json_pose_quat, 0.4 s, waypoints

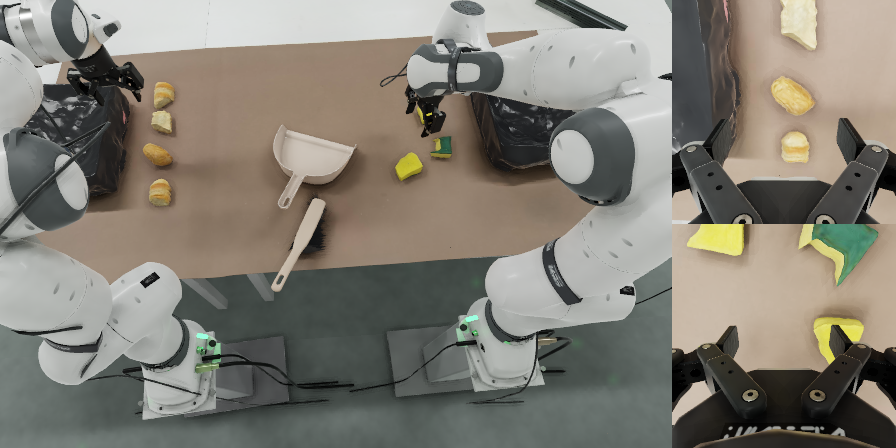R 516 -252 85, -6 12 -99, -94 -33 2, 85. L 548 495 202, 0 0 -100, 7 -100 0, 86. Camera -167 13 974, 41 -2 -91, -7 -100 0
{"right": {"position": [0.516, -0.252, 0.085], "rotation": [0.032, -0.812, 0.579, 0.057], "gripper": 0.085}, "left": {"position": [0.548, 0.495, 0.202], "rotation": [0.000, -0.999, -0.035, 0.002], "gripper": 0.086}}

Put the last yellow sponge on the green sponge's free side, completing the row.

{"right": {"position": [0.479, -0.247, 0.077], "rotation": [0.000, -0.841, 0.540, 0.000], "gripper": 0.088}}
